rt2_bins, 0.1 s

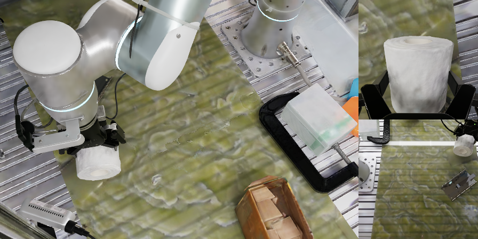R 628 154 112, 1 0 -100, 96 -28 1, 91. Camera 629 540 990, -23 -38 -90, -88 47 3

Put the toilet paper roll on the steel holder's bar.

0 119 109 133 128 128 117 47
